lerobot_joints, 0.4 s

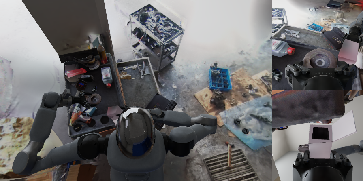R joints -31 43 -56 112 -128 -22 19, 274 132 104, 8 99 12, -98 6 16, 54. L joints 123 -19 -87 -112 -45 28 69, 357 287 147, 29 -72 -63, -90 -42 8, 98. Camera -127 -1 1198, 46 -1 -89, -3 -100 -1
{"right_j1.pos": -31.4, "right_j2.pos": 42.5, "right_j3.pos": -56.1, "right_j4.pos": 111.9, "right_j5.pos": -128.4, "right_j6.pos": -22.3, "right_j7.pos": 19.4, "right_grip.pos": 53, "left_j1.pos": 123.0, "left_j2.pos": -19.4, "left_j3.pos": -87.3, "left_j4.pos": -112.1, "left_j5.pos": -45.0, "left_j6.pos": 27.9, "left_j7.pos": 68.9, "left_grip.pos": 96}

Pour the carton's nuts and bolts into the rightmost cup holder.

{"right_j1.pos": -31.9, "right_j2.pos": 41.1, "right_j3.pos": -54.7, "right_j4.pos": 114.2, "right_j5.pos": -117.5, "right_j6.pos": -21.4, "right_j7.pos": 19.9, "right_grip.pos": 39, "left_j1.pos": 123.0, "left_j2.pos": -19.4, "left_j3.pos": -87.3, "left_j4.pos": -112.1, "left_j5.pos": -45.0, "left_j6.pos": 27.9, "left_j7.pos": 68.9, "left_grip.pos": 82}
